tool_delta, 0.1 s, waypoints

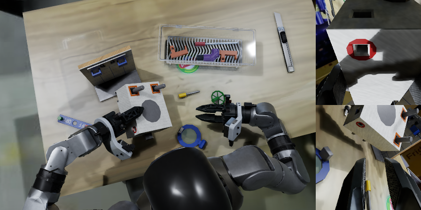R 116 841 120, -99 13 7, -4 -70 72, 20. L -62 806 111, 65 59 48, -58 79 -17, 60. Camera 931, 0 99 17, 100 0 0

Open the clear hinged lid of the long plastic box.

R500501500500500500501 L502494499503504483459
